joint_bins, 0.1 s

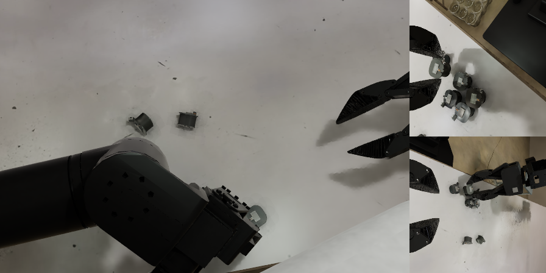R joints -25 -77 46 -107 -38 -4 61, 335 -191 148, -7 81 -58, 100 9 0, 41. L joints -62 33 -88 -120 -57 -51 -69, 260 -16 57, 16 -22 -96, 79 61 -1, 34. Camera 149 51 827, 31 -6 -95, -19 -98 0

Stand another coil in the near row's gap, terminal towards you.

128 128 128 128 128 128 128 114 128 128 128 128 128 128 128 67
